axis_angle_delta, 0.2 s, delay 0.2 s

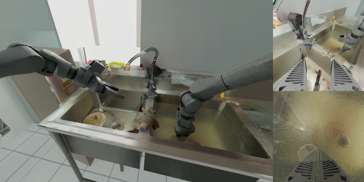R 491 -255 -140, 11 -13 -98, 6 -99 14, 9. L 577 127 151, 37 -69 -62, -88 -47 0, 84. Base. Camera 45 27 474, 86 0 -50, 1 -100 1

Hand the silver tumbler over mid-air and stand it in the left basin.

right position: -0.2 0.1 1.2; rotation: -0.95 0.22 0.20 0.4; gripper: 0.0
left position: 0.0 0.0 0.0; gripper: 8.5
base: 0.0 0.0 0.0
